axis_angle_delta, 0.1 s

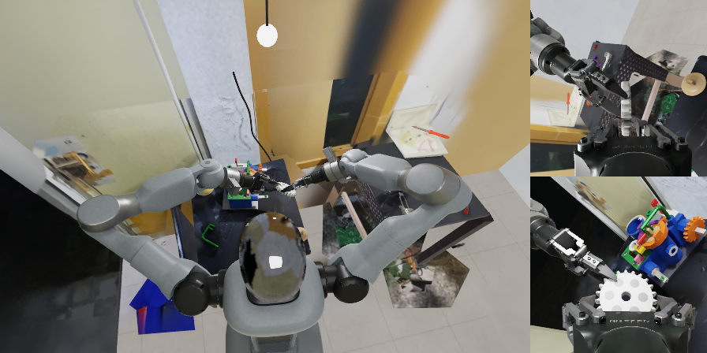R 397 -96 253, 4 82 -58, 57 -49 -66, 93. L 402 -60 268, 8 -83 -56, -47 46 -75, 25. Camera -173 16 1247, 54 -3 -84, -8 -100 -2

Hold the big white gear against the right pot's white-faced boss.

right gripper: 7.5
left position: 0.1 -0.4 -0.3; rotation: 0.38 -0.84 -0.40 0.1; gripper: 2.6
